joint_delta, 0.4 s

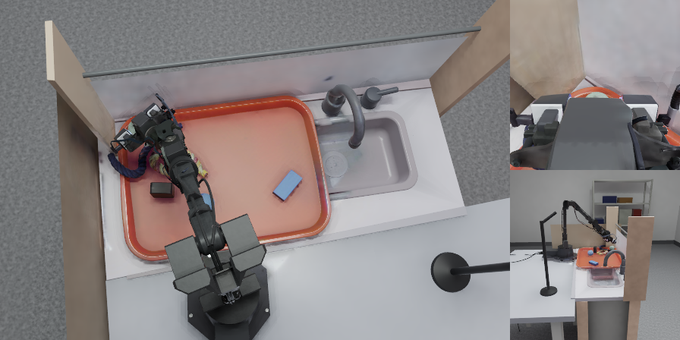R joints 19 2 40 86 19 -103, 320 160 147, 54 50 -68, 68 -73 -1, 41. Camera 0 1 947, 26 -7 -96, -7 -100 5

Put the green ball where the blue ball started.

R507575499712501280501
